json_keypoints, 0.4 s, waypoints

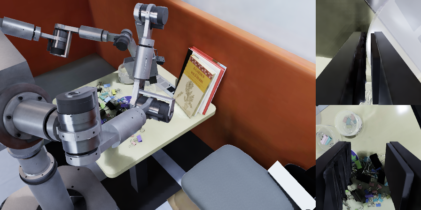R 431 -135 262, 20 7 -98, -50 -85 -17, 30. L 582 89 17, 26 -16 -95, 69 -66 30, 4. Camera -107 -822 939, 46 56 -69, 77 -64 -1
{"right": {"points": [406.6, -144.3, 379.1, 443.1, -114.2, 266.0, 418.0, -156.4, 257.6]}, "left": {"points": [550.1, 107.6, 131.3, 590.3, 80.6, 20.9, 573.5, 96.8, 13.5]}}

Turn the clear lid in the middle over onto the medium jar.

{"right": {"points": [406.1, -143.3, 375.9, 442.1, -113.9, 262.5, 417.1, -156.2, 254.5]}, "left": {"points": [558.6, 114.5, 211.8, 597.8, 88.7, 100.9, 584.1, 101.9, 94.8]}}
